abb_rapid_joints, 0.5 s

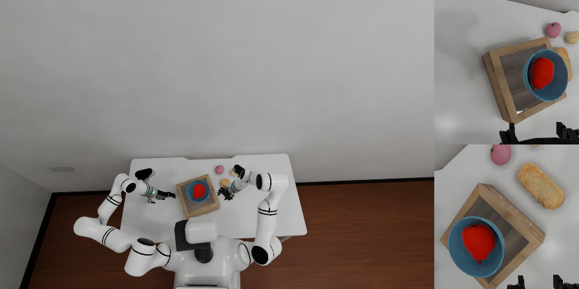R joints 112 64 -39 96 20 26 13, 328 -97 260, 5 34 -94, -46 -83 -32, 42. L joints -30 -61 99 103 -95 -85 -39, 310 205 306, 11 -38 -92, 1 -92 38, 62. Camera -99 -24 1523, 52 -3 -85, -2 -100 2
T_ROB_R: MoveAbsJ [112.2,64.1,-39.0,95.8,20.1,25.6,13.3], vmax, fine, tool0;
T_ROB_R: g_MoveTo 41.9;
T_ROB_L: MoveAbsJ [-29.8,-61.5,99.3,103.4,-94.9,-84.6,-39.3], vmax, fine, tool0;
T_ROB_L: g_MoveTo 62.0;

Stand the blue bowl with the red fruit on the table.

T_ROB_R: MoveAbsJ [108.7,82.8,-39.2,70.8,21.3,37.6,22.5], vmax, fine, tool0;
T_ROB_R: g_MoveTo 22.6;
